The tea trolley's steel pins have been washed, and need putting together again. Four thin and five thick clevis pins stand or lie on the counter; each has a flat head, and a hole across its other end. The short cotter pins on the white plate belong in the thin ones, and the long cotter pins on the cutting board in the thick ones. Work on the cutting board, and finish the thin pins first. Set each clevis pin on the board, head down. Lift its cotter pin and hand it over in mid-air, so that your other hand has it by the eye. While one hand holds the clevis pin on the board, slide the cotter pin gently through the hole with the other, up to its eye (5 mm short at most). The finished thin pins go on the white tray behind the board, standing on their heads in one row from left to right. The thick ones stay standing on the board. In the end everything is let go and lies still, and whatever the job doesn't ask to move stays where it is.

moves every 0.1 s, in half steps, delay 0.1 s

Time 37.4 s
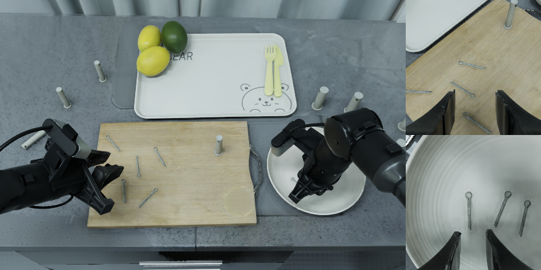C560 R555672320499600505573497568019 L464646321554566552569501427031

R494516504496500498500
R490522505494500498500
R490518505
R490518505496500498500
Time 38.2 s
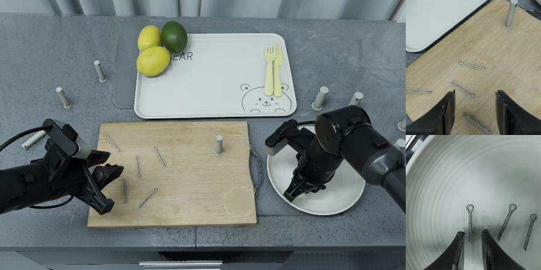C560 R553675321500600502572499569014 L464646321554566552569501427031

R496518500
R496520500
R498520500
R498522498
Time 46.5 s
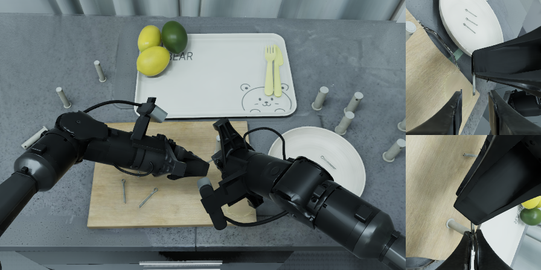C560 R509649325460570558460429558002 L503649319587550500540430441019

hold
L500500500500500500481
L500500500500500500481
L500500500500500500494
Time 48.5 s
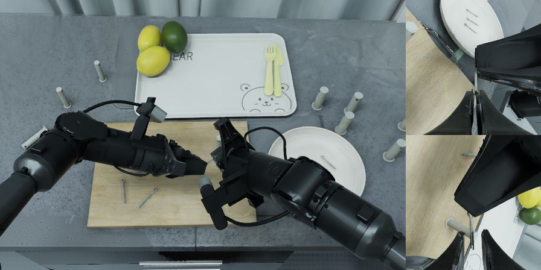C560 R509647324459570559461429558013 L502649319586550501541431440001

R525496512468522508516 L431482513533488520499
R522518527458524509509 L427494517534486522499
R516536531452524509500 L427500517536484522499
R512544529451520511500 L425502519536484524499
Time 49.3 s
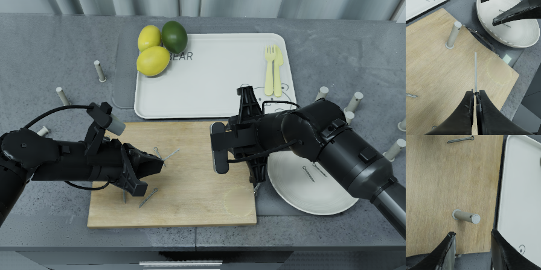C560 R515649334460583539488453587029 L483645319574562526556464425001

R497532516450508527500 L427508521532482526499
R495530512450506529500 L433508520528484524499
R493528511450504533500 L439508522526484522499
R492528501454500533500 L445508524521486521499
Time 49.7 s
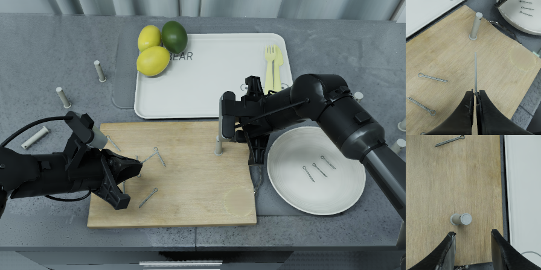C560 R515654341451584524501473596029 L474645318566565538562481423001

R489526491458496531500 L451506523519486517499
R487516479468492524500 L460506525515486513499
R486508471473490518500 L466506524513488511499
R486504465477490516500 L468506524511488511499
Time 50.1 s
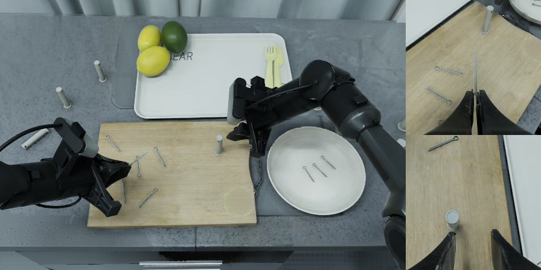C560 R516659345442580513506488599029 L469645318562565543564490424001

R485504461479490513500 L468504524511488511499
R486502463481490511500 L470504526511488509499
R485504459481490511500 L470504526511488509499
R485508455481490509500 L468506526511486511499
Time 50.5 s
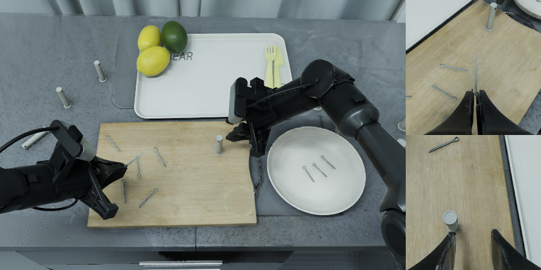C560 R516661345440579511505491599029 L468646318560566545564494424002

R485506455481490509500 L470504526511486509499
R487502457481492509500 L472504526509488507499
R487500459483492509500 L476504528506488506499
R487498459483492509500 L478504528506488506499
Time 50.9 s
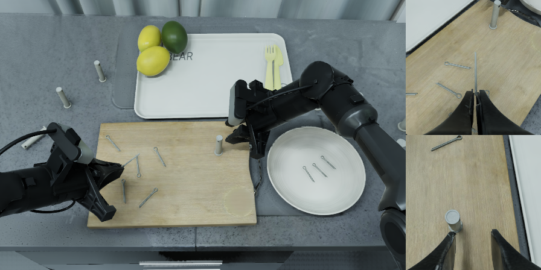C560 R516662345440579509505492600029 L466646318558566548565497424002

R487498459483492509500 L480504525504490506499
R487496461483492509500 L480504525504490506499
R490496467486494507500 L481504523504490506499
R494496476490494505500 L487504519502492504499
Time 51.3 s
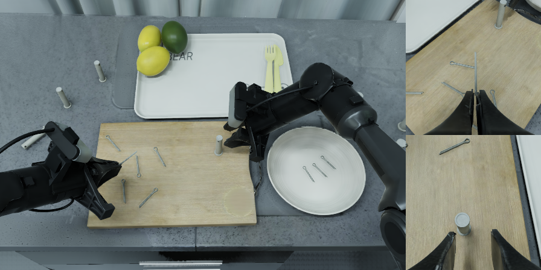C560 R514662341437578504503497600029 L465646319556566551567500426002

R497496486496496502500 L493502513
R499494492 L498500504
R500496496 L500498502
hold
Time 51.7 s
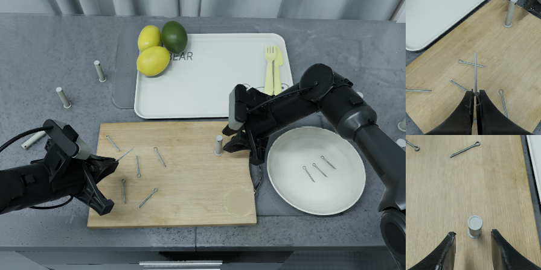C560 R514662340436577501502500600029 L464646321554566552569501427002

hold
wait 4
R492508503
R484514503
R480516505
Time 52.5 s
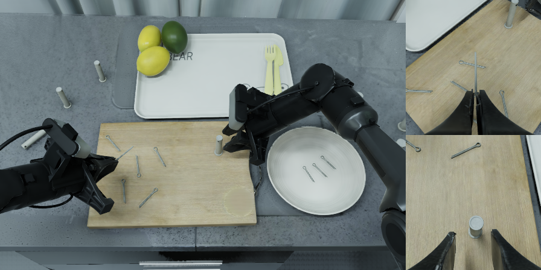C560 R514662340436577501501499600029 L464646321554566552569501427002

R480520507
R480524507
R483524509
R483524509
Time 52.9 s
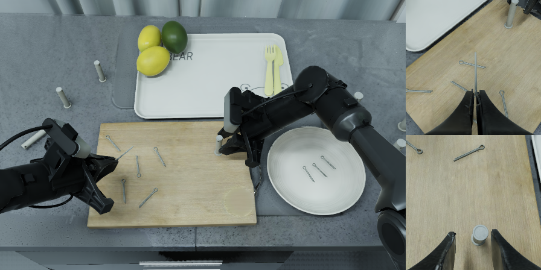C560 R512663339436577500500500600029 L464646321554566552569501427002

R482524507
R488520507
R490514507
R494512506
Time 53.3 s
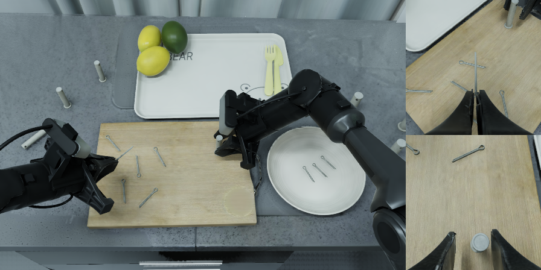C560 R510665339436577500500500600029 L464646321554566552569501427002

R494510506
R494510506
R494510506
R496508504
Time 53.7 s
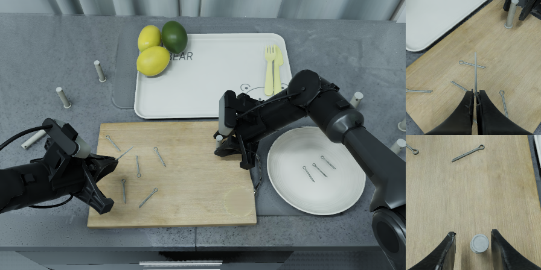C560 R510666339436577500500500600029 L464646321554566552569501427002

R498504504
hold
hold
hold
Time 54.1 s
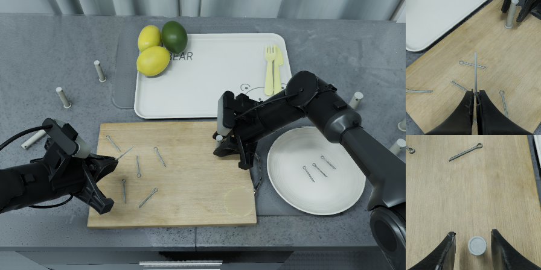C560 R509666340436577501501500600029 L464646321554566552569501427002

hold
R500498500500502500471
R500498500500502500471
R500498500500502500484
R500500498498500500488
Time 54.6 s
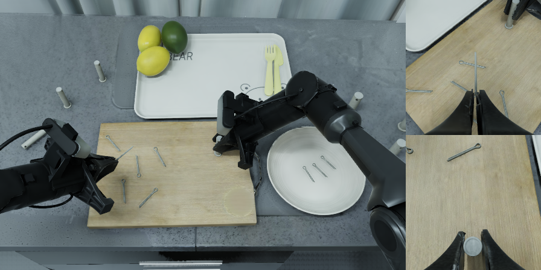C560 R509666340436577501501499600013 L464646321554566552569501427002

R500500498498500500488
R500498500500500500488
R498476498500508498490
R498456496500516498490
R497454490500530496490
R497458488502542494490
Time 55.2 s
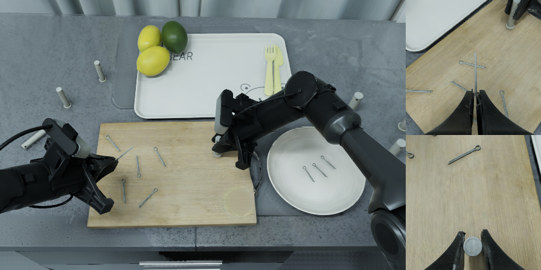C560 R508663339437578504508502600013 L464646321554566552569501427002

R501474484502550496490
R503488482502552498490
R507496484504550502490
R509500485506548504490
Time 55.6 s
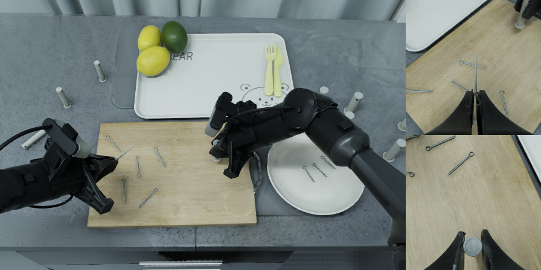C560 R508661334442580516530503595013 L464646321554566552569501427002

R512508493508540503490
R512510499510532503490
R513508507512520501490
R509508513512512499490
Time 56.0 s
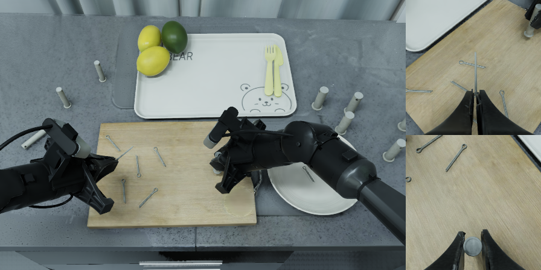C560 R509663329445579527549505587013 L464646321554566552569501427002

R507506518512508499490
R505508518510506497490
R505504518510504499490
R503504520510502499490
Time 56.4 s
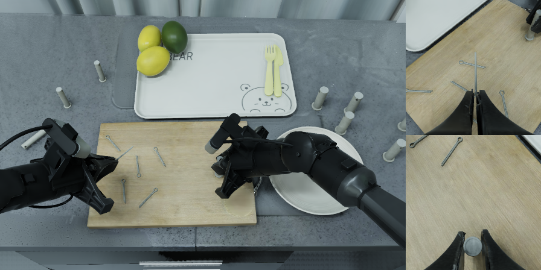C560 R509666328446579529552504585013 L464646321554566552569501427002

R503508520510502497490
R505506520512502497490
R505506520510502497490
R505502520510500497490
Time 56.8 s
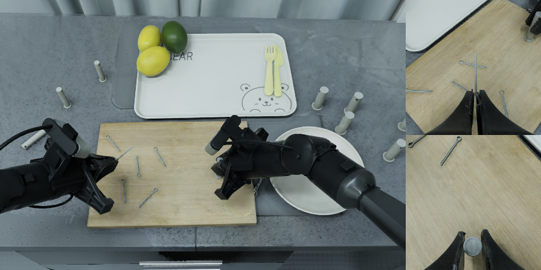C560 R509666329445578530553504585013 L464646321554566552569501427002

R505502518510500495490
R505502518510500495490
R505502520510502495490
R505502516508500495490
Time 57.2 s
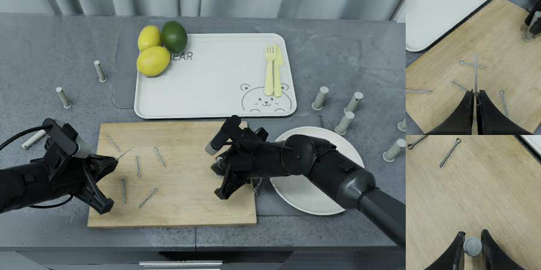C560 R509666329445577531553503585013 L464646321554566552569501427002

R505504510506500496490
R502502506
R500500504
hold
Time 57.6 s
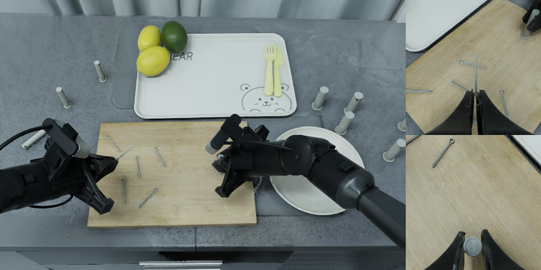C560 R510667331446577534553500585013 L464646321554566552569501427002

hold
hold
R500500500498500500520
R500500500498500500520
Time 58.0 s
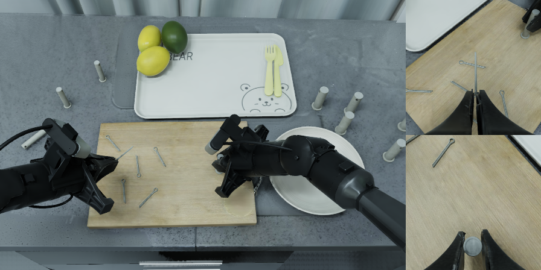C560 R510667331446577534553499585014 L464646321554566552569501427002

R500500500498500500516
hold
hold
hold
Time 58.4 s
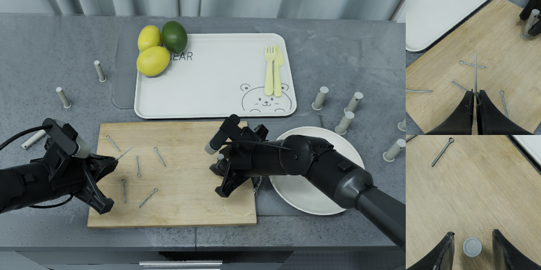C560 R510667331447578534553499585031 L464646321554566552569501427002

hold
R510486493
R519474489
R527462484
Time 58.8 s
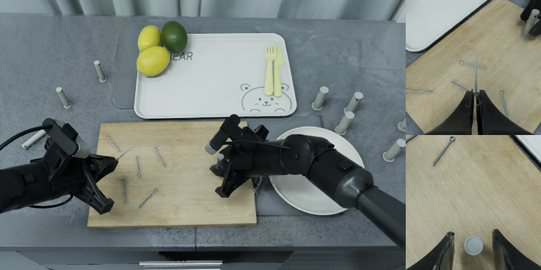C560 R510667330447578533553500585031 L464646321554566552569501427002

R529454482
R527462482502498502500 L526514502498504500499
R523470482500496504500 L555528506494506502499
R519478483500494504500 L567536508492508503499
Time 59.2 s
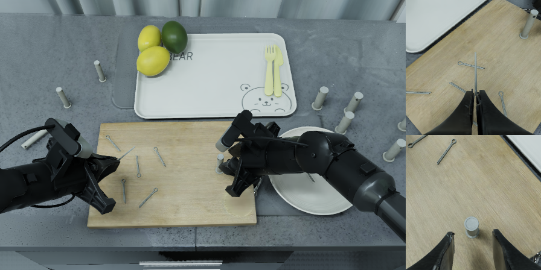C560 R514660328446578533553500585031 L466647321555567551568501426002

R513492479501490508494 L571538507494506504499
R509506477499486512494 L574536505498506504499
R505512478499484514500 L566528504500506504499
R503514482501484518500 L564526502502506502499
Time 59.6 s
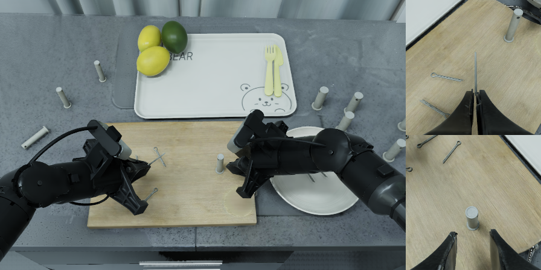C560 R517658327442575531549502587026 L478653322556570545564499423002

R501512482505484520500 L560524502504506502499
R499510484503488516500 L544514501506504502499
R497508488505490518500 L538510501506504502499
R497508490505492518500 L534508500506504502499
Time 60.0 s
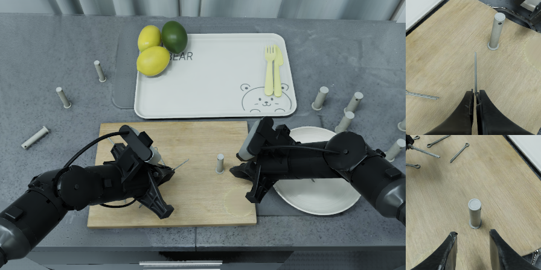C560 R518660326434569530543502590026 L488658321557570542561498421002

R497508490505492516500 L528506500506504502499
R496510494503494514500 L524502502508502501499
R496512496503496512500 L522498505508502501499
R496514494501498512500 L520496505508502501499
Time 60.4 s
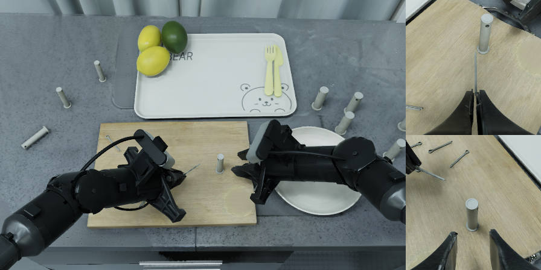C560 R519660327429563532541499591026 L492661320557571541560498420002

R496518494499498510500 L516496505508502501499
R494518494497498510500 L514494505510502501499
R491518493497498508500 L514492505510502499499
R491518491495498508500 L514492507510502499499
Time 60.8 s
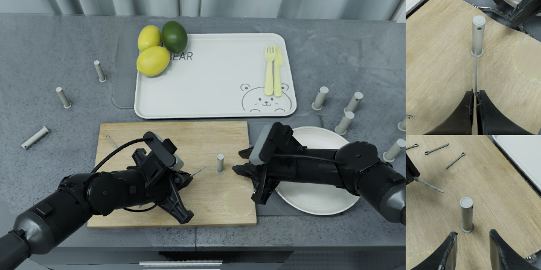C560 R519661328428560535541497591026 L495662320557571540559498419002

R489518491494498506500 L515492509510502499499
R489516487492496507500 L511490509508502499499
R489512485492496507500 L505486508510502499499
R489510483492496507500 L502484506510502499499
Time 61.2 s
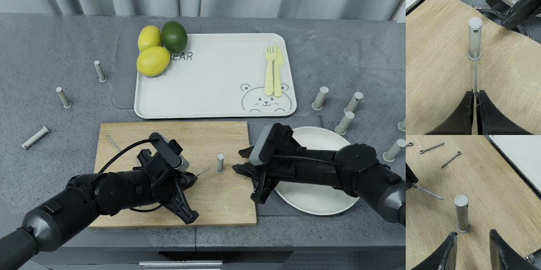C560 R519663329428559536542496591026 L497664320557571540559498419002

R489510483492496507500 L500484506510502499499
R489508483492494507500 L500484506510502499499
R487508483492494507500 L500484504510502501499
R489506483492494507500 L500486504508502501499
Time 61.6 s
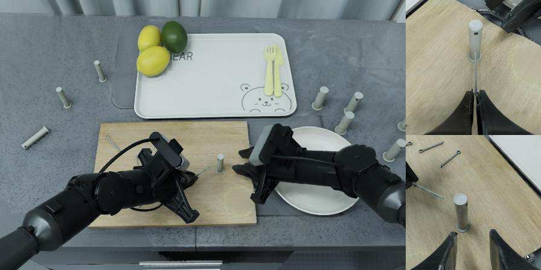C560 R519663329428559536543496590026 L498663321558571541559498419002

R491504485494496504500 L500488502
R493500490496496504500 L498488502
R496500494 L498492500
R496498496 L500496500
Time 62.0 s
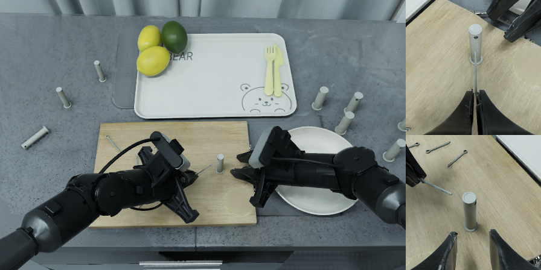C560 R518664327426559533541500591026 L498662321558570542558501418002

hold
hold
hold
R486510507 L504498502498496500499
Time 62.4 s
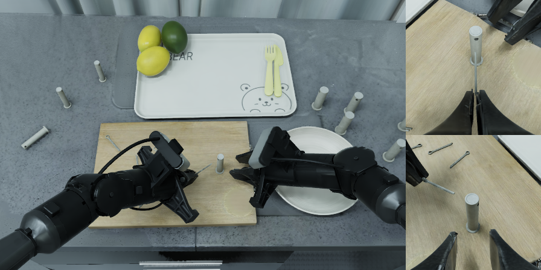C560 R518664327426558533541500591026 L498662321558570542558501418002

R477516510 L506496502498494500499
R479514511 L506498502498494500499
R481510517 L506500502498494502499
R485506519 L506500504498494502499
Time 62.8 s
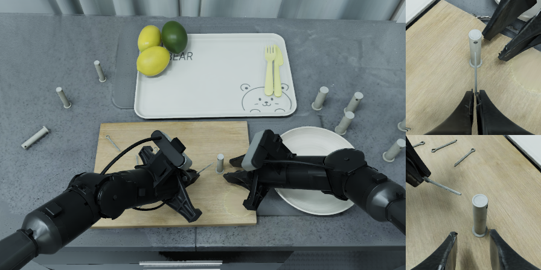C560 R515667326425559530540503592026 L498661321557570543560501420002

R485504519506502500500 L506500504498494502499
R487502519506502500500 L504502504
R487500517506502500500 L506504504498494502499
R489500517506502500500 L504506504
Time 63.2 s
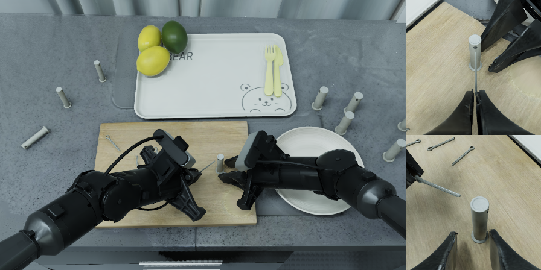C560 R512670328425559531540503592026 L499660321555571544562500422002

R489498515506502500500 L506506504498494502499
R489498515506500498500 L506506506498494502499
R493494513506500498500 L506506506
R497492510506500500500 L502506506
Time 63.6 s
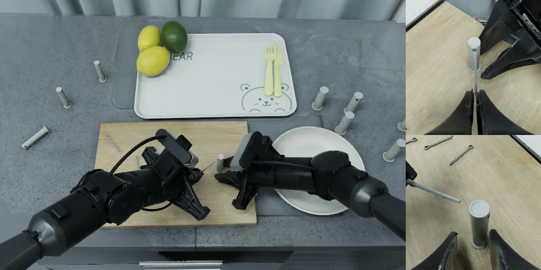C560 R511672329426559531540503591026 L500660321553571545565500424002

R499490510 L500506504
R499490508 L500508504
R499490508 L500508502
R501490508 L500506502
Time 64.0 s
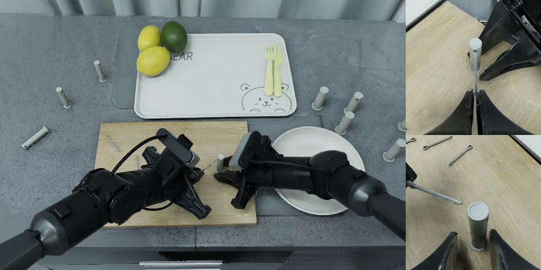C560 R510672329426559531540503591026 L500660321553572545565500424002

R500490506
R500492504
R500494504
R500494502
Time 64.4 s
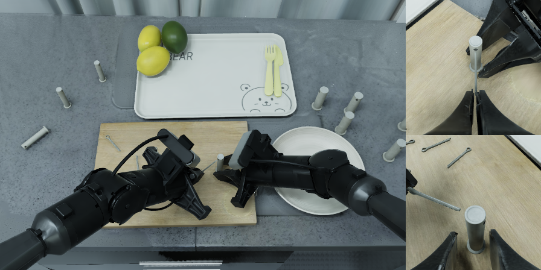C560 R510671330426559532541501591026 L500661322552572545565500424002

hold
hold
hold
R500498500500500500474
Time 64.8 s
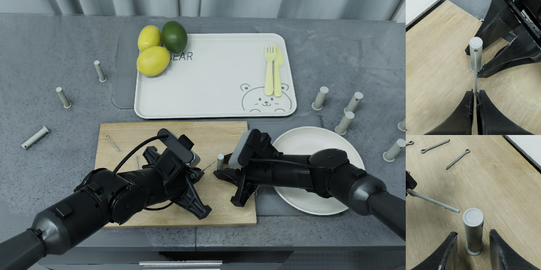C560 R510671330426558532541501591026 L500661322553572546565500424002

R500498500500500500474
R500498500500500500487
R500498498500500500488
R500500500500500500488
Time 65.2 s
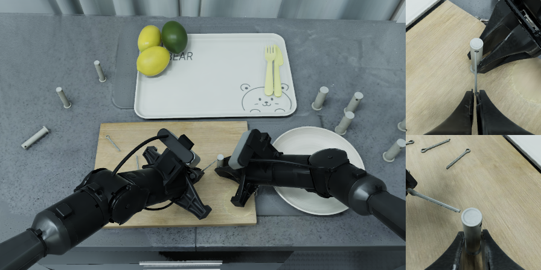C560 R510671330426559532540501592013 L500661322553572546565500424002

R500500500500500500488
R500502500
R500504500
hold
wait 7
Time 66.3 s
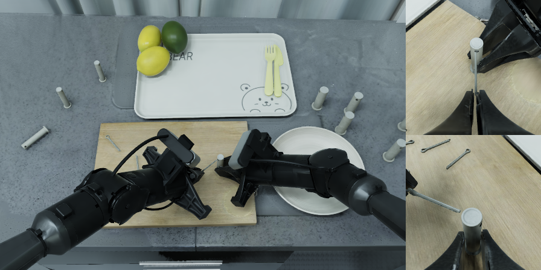C560 R510671330426559533540500592013 L500661322553572546565500424002

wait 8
L502502502
L504504502
L504502502
hold
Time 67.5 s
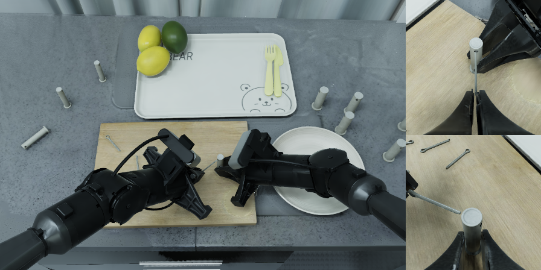C560 R510671330426558533540500592013 L501661322553572545565500424002

hold
hold
L502498502
L504498504
L506498506
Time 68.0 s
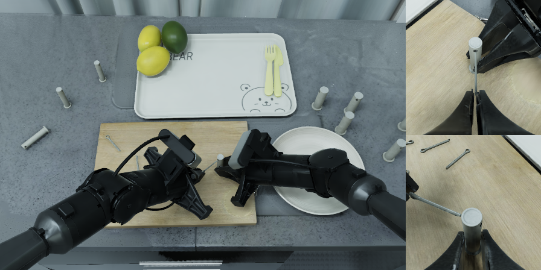C560 R510671330426558533540500592013 L501661322552572545565500424002

L506496506
L504496506
L504494504
L504494504
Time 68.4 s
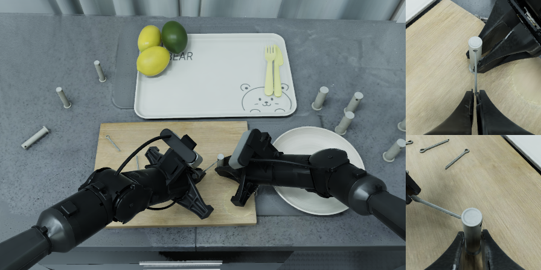C560 R511671330426558533541500591013 L501662322552573545565500424002

L504494504
L504494504
L502494504
L502494502
L502494502
L502494502
L502494502
L500496502
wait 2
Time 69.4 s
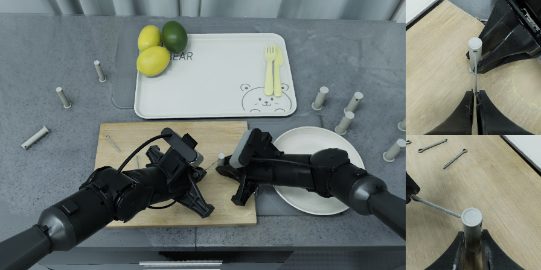C560 R511671330426558533541500591013 L502661322552572545565500424002

hold
L500498500
L500496500
L500496500
L500496500
L498494500
L498494500
L498494500
L498496500
L498496500
L498496502
L498496500
hold
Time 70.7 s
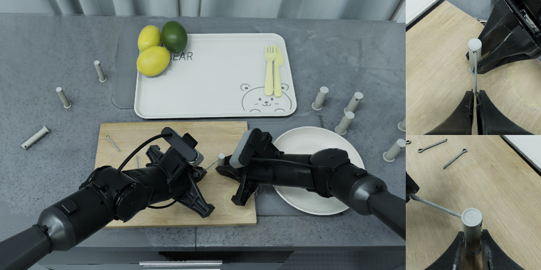C560 R511671331426558533541500591013 L502661322552572545565500424002

hold
hold
hold
L500500500
L500502502
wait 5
L504500502
L504500502
hold
L502502504
L502500504
hold
hold
